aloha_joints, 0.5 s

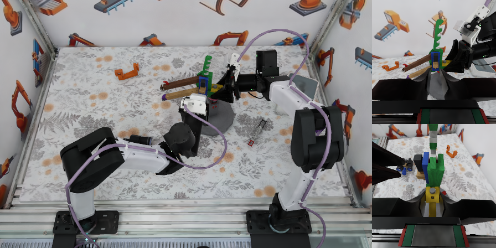R joints 8 104 73 -12 -66 -40, 405 -110 164, 18 94 -30, 98 -19 0, 34. L joints -63 107 53 69 -49 11, 336 -52 220, 97 -20 15, -20 -98 5, 27. Camera -177 -3 948, 50 -1 -87, 0 -100 1
[-1.099, 1.872, 0.927, 1.208, -0.863, 0.188, 0.29, 0.139, 1.814, 1.266, -0.209, -1.144, -0.697, 0.37]

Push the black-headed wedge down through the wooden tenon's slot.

[-1.099, 1.872, 0.926, 1.207, -0.864, 0.188, 0.30, 0.122, 2.003, 1.595, -0.796, -1.264, -1.170, 0.00]
